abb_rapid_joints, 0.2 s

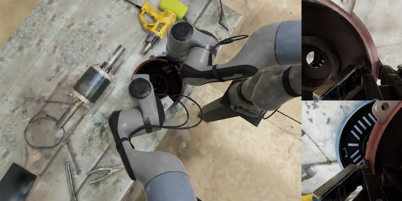R joints 3 -16 15 -155 6 139 20, 373 -212 143, -2 1 -100, 13 99 0, 16. L joints -2 0 -37 -136 2 137 -32, 386 18 150, 1 1 -100, 15 99 1, 16. Camera 279 108 1130, 9 -13 -99, -82 -57 0
T_ROB_R: MoveAbsJ [3.0,-15.9,14.8,-154.9,6.4,139.0,20.2], vmax, fine, tool0;
T_ROB_R: g_MoveTo 15.7;
T_ROB_L: MoveAbsJ [-2.0,0.0,-37.2,-136.2,1.6,137.0,-31.6], vmax, fine, tool0;
T_ROB_L: g_MoveTo 15.6;

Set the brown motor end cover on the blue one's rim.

T_ROB_R: MoveAbsJ [0.8,-21.1,11.7,-159.8,6.3,139.1,17.9], vmax, fine, tool0;
T_ROB_R: g_MoveTo 0.0;
T_ROB_L: MoveAbsJ [-4.7,9.3,-37.6,-127.3,8.1,134.7,-36.3], vmax, fine, tool0;
T_ROB_L: g_MoveTo 0.1;
